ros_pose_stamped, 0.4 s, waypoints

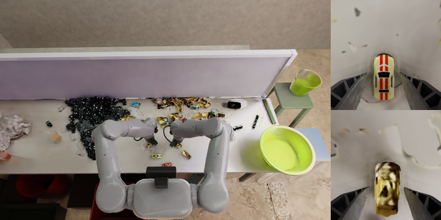R 403 -93 23, 0 0 -100, 70 -71 0, 46. L 415 103 17, 0 0 -100, -71 -71 0, 45. Camera -112 -24 1333, 52 1 -85, 0 -100 -1
right_pose: {position: {x: 0.4034, y: -0.0933, z: 0.0234}, orientation: {x: 0.925, y: 0.380, z: 0.000, w: 0.002}}
right_gripper: {position: 0.0457}
left_pose: {position: {x: 0.4150, y: 0.1033, z: 0.0171}, orientation: {x: -0.924, y: 0.382, z: -0.002, w: 0.001}}
left_gripper: {position: 0.0452}

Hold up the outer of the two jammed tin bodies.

right_pose: {position: {x: 0.4066, y: -0.0919, z: 0.0296}, orientation: {x: 0.925, y: 0.379, z: 0.000, w: 0.001}}
right_gripper: {position: 0.0458}
left_pose: {position: {x: 0.4151, y: 0.1037, z: 0.0172}, orientation: {x: -0.924, y: 0.382, z: -0.002, w: 0.002}}
left_gripper: {position: 0.0458}
